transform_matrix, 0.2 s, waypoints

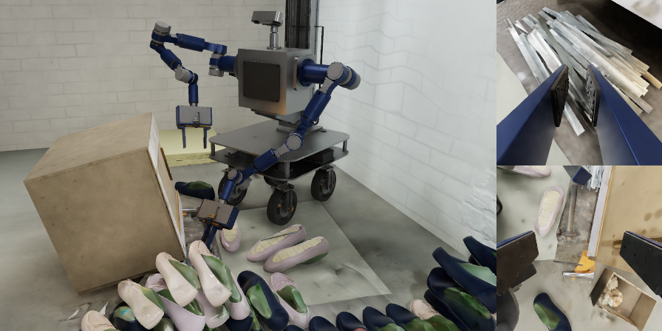R 361 -149 383, 30 33 -90, 89 -44 14, 86. L 579 137 91, 68 13 -72, 17 -98 -2, 17. Camera 1574 1257 960, -70 -63 -34, -67 74 0
right matrix: 0.346 0.889 0.299 0.361 0.839 -0.436 0.325 -0.149 0.419 0.139 -0.897 0.383; gripper: 0.086
left matrix: 0.711 0.174 0.681 0.579 0.112 -0.984 0.135 0.137 0.694 -0.020 -0.720 0.091; gripper: 0.017

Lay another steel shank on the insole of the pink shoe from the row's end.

right matrix: 0.346 0.889 0.300 0.362 0.839 -0.436 0.325 -0.149 0.420 0.139 -0.897 0.383
left matrix: 0.710 0.175 0.682 0.580 0.114 -0.984 0.133 0.135 0.694 -0.017 -0.719 0.101; gripper: 0.051
